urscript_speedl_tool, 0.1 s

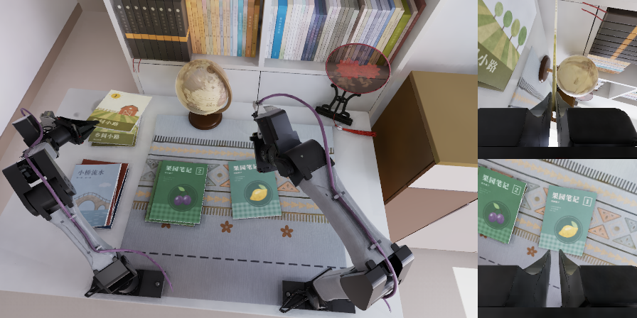R 73 697 399, -24 76 60, 96 8 28, 10. L -484 834 621, 46 28 84, 8 -96 27, 4. Camera 966, 2 87 50, 100 -2 0

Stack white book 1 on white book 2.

speedl(in_tool([-0.011, 0.010, -0.010, 0.00, -0.08, -0.11]), a=5) # right
rq_move(227) # right
speedl(in_tool([0.050, -0.010, -0.010, -0.06, 0.08, -0.03]), a=5) # left
rq_move(255) # left
